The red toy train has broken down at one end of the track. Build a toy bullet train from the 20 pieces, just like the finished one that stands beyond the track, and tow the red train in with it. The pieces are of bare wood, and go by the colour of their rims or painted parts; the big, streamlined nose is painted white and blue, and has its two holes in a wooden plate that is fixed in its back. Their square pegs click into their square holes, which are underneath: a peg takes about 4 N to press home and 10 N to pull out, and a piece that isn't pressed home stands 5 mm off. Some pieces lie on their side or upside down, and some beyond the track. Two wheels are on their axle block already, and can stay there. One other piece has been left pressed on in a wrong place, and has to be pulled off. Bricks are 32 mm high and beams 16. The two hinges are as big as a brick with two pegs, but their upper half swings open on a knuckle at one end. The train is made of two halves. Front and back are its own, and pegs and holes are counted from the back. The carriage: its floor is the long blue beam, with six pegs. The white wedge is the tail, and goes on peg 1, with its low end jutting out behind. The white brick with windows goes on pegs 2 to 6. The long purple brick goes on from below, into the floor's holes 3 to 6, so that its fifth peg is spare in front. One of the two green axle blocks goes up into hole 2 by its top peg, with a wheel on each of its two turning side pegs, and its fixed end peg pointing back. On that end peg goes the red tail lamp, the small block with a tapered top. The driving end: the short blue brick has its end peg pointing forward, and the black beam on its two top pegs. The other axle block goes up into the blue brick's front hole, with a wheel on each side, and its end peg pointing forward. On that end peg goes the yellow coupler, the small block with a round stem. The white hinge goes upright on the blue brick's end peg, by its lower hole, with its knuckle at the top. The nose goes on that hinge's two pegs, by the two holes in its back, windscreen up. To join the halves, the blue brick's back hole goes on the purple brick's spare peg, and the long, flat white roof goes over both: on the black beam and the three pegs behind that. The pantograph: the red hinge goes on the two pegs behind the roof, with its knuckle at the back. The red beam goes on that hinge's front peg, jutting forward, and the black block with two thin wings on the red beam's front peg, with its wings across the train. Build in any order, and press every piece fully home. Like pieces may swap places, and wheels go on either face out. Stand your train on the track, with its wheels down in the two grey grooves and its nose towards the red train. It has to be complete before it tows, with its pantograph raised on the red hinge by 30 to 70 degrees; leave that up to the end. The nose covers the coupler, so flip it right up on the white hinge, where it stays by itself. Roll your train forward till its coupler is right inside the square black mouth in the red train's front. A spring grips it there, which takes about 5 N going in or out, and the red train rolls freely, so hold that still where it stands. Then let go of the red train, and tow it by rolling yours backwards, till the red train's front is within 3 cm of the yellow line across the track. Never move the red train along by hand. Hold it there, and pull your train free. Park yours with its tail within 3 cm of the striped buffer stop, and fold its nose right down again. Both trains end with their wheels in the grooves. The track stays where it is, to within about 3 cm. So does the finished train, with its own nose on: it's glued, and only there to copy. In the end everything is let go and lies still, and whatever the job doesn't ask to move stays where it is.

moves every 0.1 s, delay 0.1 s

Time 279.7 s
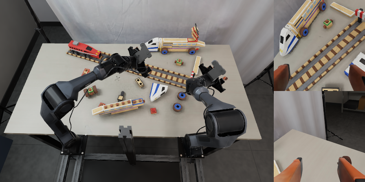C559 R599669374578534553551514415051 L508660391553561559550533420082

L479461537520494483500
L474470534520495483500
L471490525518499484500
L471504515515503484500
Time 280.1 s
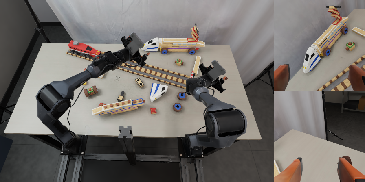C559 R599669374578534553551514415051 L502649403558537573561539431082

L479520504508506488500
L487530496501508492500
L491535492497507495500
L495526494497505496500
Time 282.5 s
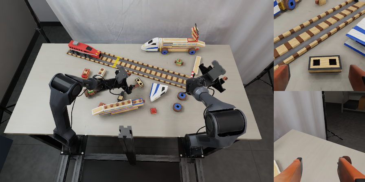C559 R599669374578534553551514415051 L489706390573551546549508413082

L501513497496500497500
L501511498496500498500
L501509498497500498500
L501509499497499497500
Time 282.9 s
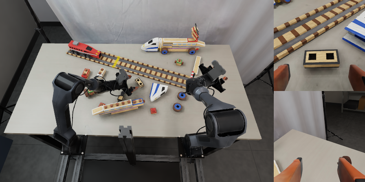C559 R599669374578534553551514415051 L489711389573552544549505413082

L501508499497499497500
L500504500498499497500
L500501501498499497500
L500500502499499497500
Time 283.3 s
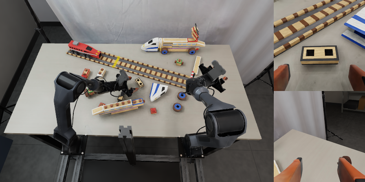C559 R599669374578534553551514415051 L490713389573553543548503413082

L500500502499499497500
hold
hold
hold
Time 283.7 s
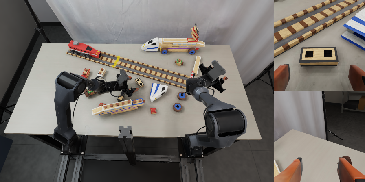C559 R599669374578534553551514415051 L490713389574552542548502412082

hold
L498500500
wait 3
L505505504
L510508507
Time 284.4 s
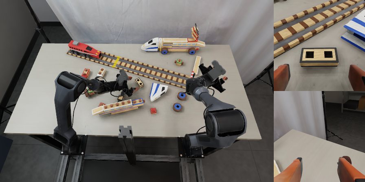C559 R599669374578534553551514415051 L490713389575551542549501413082

L513509509
L514507508
L513506505
L510505503
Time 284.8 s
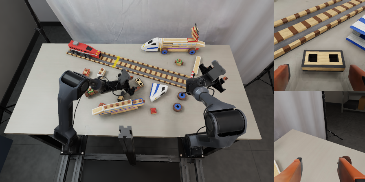C559 R599669374578534553551514415051 L493715392575551543550500413082

L509504503
L509505503
L510505503
L509506502
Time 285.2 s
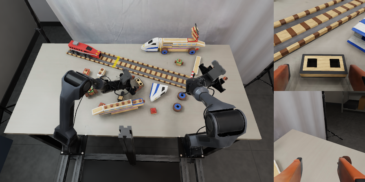C559 R599669374578534553551514415051 L495717393575551543550500413082

L507504501
L505503501
L504502500501501502467
L503502499500501502467
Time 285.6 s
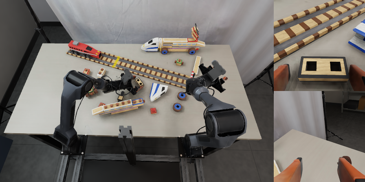C559 R599669374578534553551514415051 L496717394575551543550500413082

L503502499500501502481
L503502499500501502487
L502502499500501502487
L502502498500501501487
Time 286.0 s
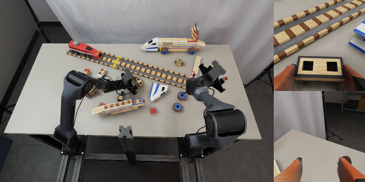C559 R599669374578534553551514415051 L497717394574551543550500413063

L501502498
L500502498
L500502499
L500502499
L500502499
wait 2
R498486507506497496500 L500490499
R495472513512493493500 L501479498
R491461517517489491500 L506467492496496495490
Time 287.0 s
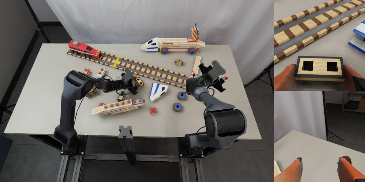C559 R599667375578532555553515416051 L497717394574552542549500413063

R487456518519487490500 L512455488493493488490
R483455517519486491500 L515451484490491483490
R480456516519485491500 L515453482488490481490
R476457514519484492500 L513456482487489480490
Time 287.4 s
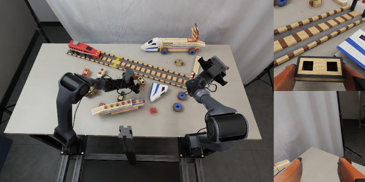C559 R596655381572512569565525428051 L501707389577549542553489416063

R473458513518483492500 L512457482487489479490
R470459510517482492500 L511458482487489479490
R468460508517481492500 L510457481487490478490
R464463506516480493500 L509458481487491478490
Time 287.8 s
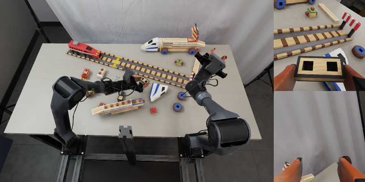C559 R588642385558492581579531447051 L505696382580542543558466426063

R462465504515480493500 L508458481487491477490
R460468501514480494500 L506460481486492478490
R458470499513479493500 L505461481486492478490
R456474496511478493500 L503463481486493478490
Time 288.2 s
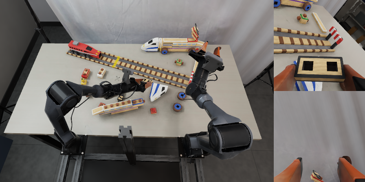C559 R577632387538475589590531470051 L508687375583534544556444439063

R453477495510477493500 L501465481485493478490
R466485496507484496500 L500472488490495484490
R466489494505483496500 L499474488490495484490
R462489491505482495500 L498474486489495483490
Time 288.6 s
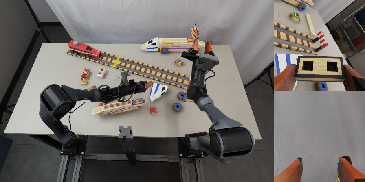C559 R565626387516465592596527493051 L508681369585528544549426453063

R469491492504485496500 L497477489492495486490
R465495491503484496500 L497476489490495485490
R461498489502481495500 L496476487489495484490
R468498491502485496500 L496478490491496486490
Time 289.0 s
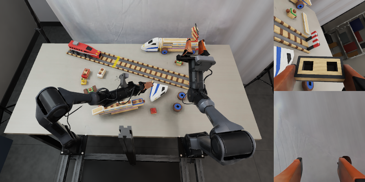C559 R555624385499461592597523510051 L508677364586524545542416465063

R466500489501483495500 L495479490490496485490
R462503486500481494500 L494480488488495484490
R468503487500484496500 L494481490490496487490
R467507486499484495500 L493482490489495486490
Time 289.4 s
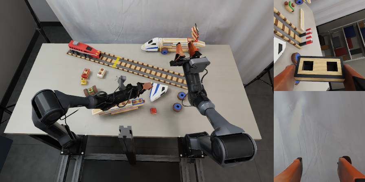C559 R543624382479462590594518529051 L507674360587521545533408479063

R466510484498483495500 L492483489488495485490
R471508486498485496500 L493485491490496487490
R469511483497484495500 L491485491489495487490
R467514481496483494500 L490485490488495486490
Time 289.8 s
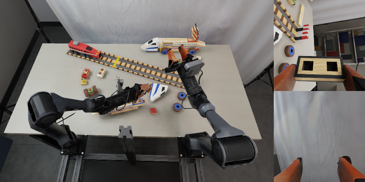C559 R534628378463466586589515544051 L506673356587519546524403494063

R472513483496486495500 L491487492490496487490
R473517482495485495500 L490488492489495487490
R472521480493484494500 L489488491488495487490
R476518482494486495500 L490488493489495488490
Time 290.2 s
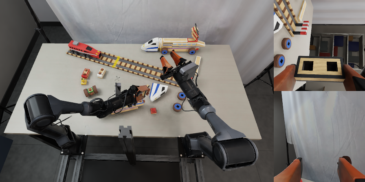C559 R525633373448473581581513557051 L503672352587518546515402509063

R476521480493486494500 L489490493488495487490
R476524478492486493500 L488492492487495487490
R479521480493487494500 L489492494489495488490
R481525479492487493500 L487493494489495488490
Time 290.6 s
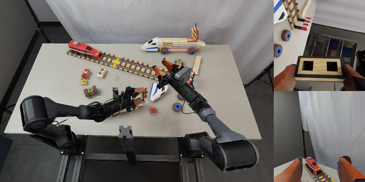C559 R517640367434484573572513568051 L501673349586517547506403525063

R481528478491487493500 L486494494487494488490
R484525479492489494500 L487494495489495489490
R485526478491489493500 L491492498494496491490
R485528475490488493500 L494491501498497494490
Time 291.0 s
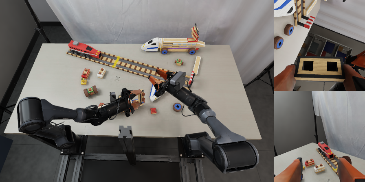C559 R512649361424496565564515576051 L497674346586518548498408539063

R487526478491489493500 L496489502500497495490
R490528477490490493500 L496489503501498496490
R491526478491491493500 L496489503501498496490
R492524478491491493500 L496490503502498496490
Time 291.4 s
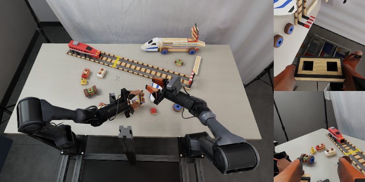C559 R508658354417509555556519581051 L497674346586517549495409541063

R494518484493493495500 L497492503501498497490
R496515486494495496500 L498495503
R497513488495496496500 L499497502
R498511489496496497500
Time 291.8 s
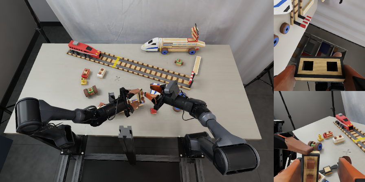C559 R506664349415518549552523582051 L496672346585515550492409540063

R498510491496496497500
R498508492497497497500
R498507492497497498500
R498507493497498498500
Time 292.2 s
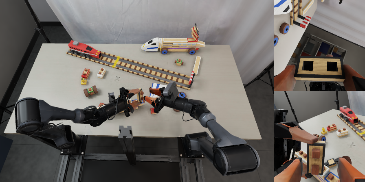C559 R506668346413523544549525583051 L496672346585515550492409540063

R498507493497498498500
R499506494498498499500
R499504496
R499502498
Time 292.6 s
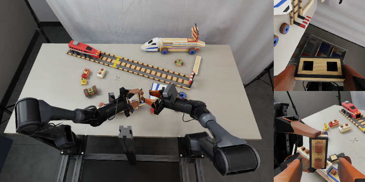C559 R506670344413526542548527583051 L496672346585515550492409540063

R499500498
hold
R499499499
R499500499
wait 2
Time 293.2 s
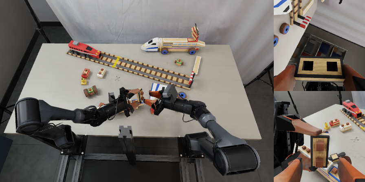C559 R505670344413526541548527584051 L496672346585515550492409540063

hold
R492502503
R486504505500498501500
R484504508
R487504511499501500500
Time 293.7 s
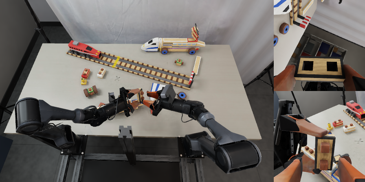C559 R502671343411525538545527585051 L496672346585515550492409540063

R490502511
R493500510500501500500
R494500509
R493499509
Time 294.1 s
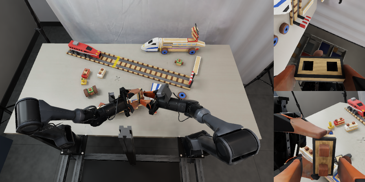C559 R499673345411526537544529585051 L496672346585515550492409540063

R492499509
R493499509
R495499508
R497499507
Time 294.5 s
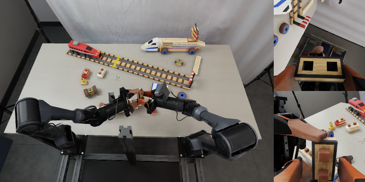C559 R497674346411526537543529585051 L496672346585515550492409540063

R499498506501502500495
R499498506501502500495
R500498506501502500469
R500499505500502499471
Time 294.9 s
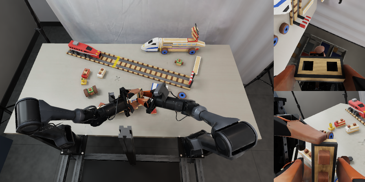C559 R496674347411525538544529585040 L496672346585514550492409540063

R499499503500501500485
R499499502500500500487
R499499501500500500487
R500499501500500500487
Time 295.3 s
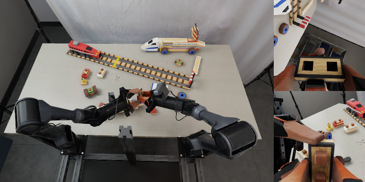C559 R496674347411526538545529584031 L496672347585514551492409540063

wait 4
L500501499500501500521
L500501499500501500521
L500501499500500500514
R500501498
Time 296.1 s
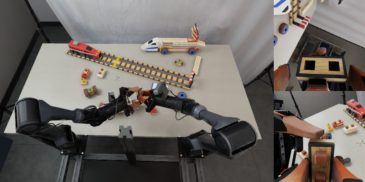C559 R496673348411526539545528585031 L496672347585514551492409540082

R500502498
R500502499
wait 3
L490501495
L481499491500500502500
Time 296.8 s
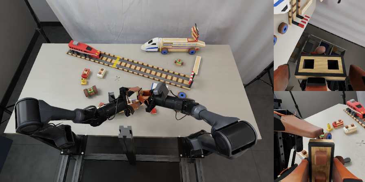C559 R496673348411526538545529585031 L496672346585514550492408539082

L468497495503499508500
L461496500505498514500
L469500503503498513500
L467502505504498516500
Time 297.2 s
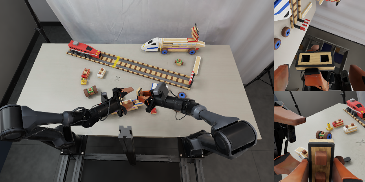C559 R496674348411526538545529584031 L487669345584517552498406535082

L462500506506497518500
R501495511507503497490 L458499505509498522500
R502492523513507494490 L458499503510498523500
R504490534517510491490 L460499503509498523500
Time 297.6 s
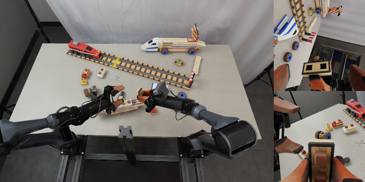C559 R496673349412526540546526585031 L475668347578527556514405527082

R505487539519511489490 L462497503509498523500
R507488540518511487490 L463498502509498523500
R507490539517512486490 L464500502508498524500
R508491538515512485490 L465502502507498524500
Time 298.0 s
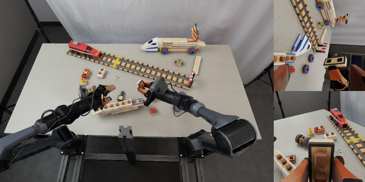C559 R498670360420527554556502582031 L463667349569538561536408517082

R509492537514511484490 L465503503506498524500
R510495535512510482490 L465504503505498524500
R510497532511510481490 L466506503503499525500
R509501528509509479490 L467507503502500525500
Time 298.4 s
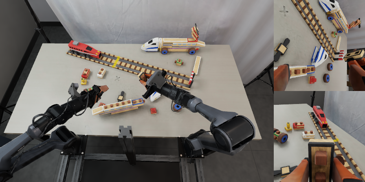C559 R501669371432532566563479575031 L452668350557549566558419511082

R509504525507508478490 L468508502501501524500
R508508520503506477490 L470509502499501523500
R507511516501504477490 L472510502498502523500
R505515510498501477490 L473511503497503523500
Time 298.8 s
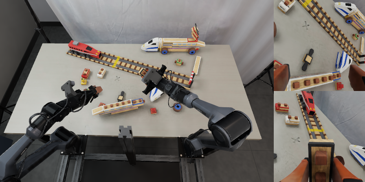C559 R504671378447543573560459569031 L443670351542561568578437508082

R504517506497499477490 L473513504495504523500
R502519500495497478490 L473514505494505523500
R501520496494495478490 L474514506494506523500
R499520491492492479490 L475514506493507521500
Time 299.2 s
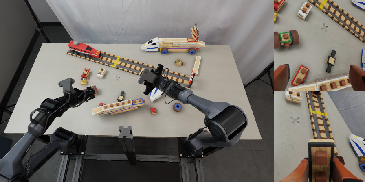C559 R505678379458559569547448572031 L435674354528571564591460505082

R497520488490491481490 L475514507492507521500
R495520483489489483490 L474514508492509520500
R494520480489488484490 L474514509491510520500
R493518477489487485490 L473514511491511520500
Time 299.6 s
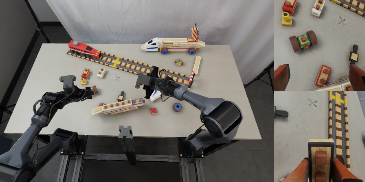C559 R504686374465575557527450582031 L428679357516580557598482498082

R492517475488486486490 L473513512491512518500
R491515473488485487490 L480508508494508512500
R491514472488484488490 L488504503496504507500
R491513472488484490490 L495501500497500502500
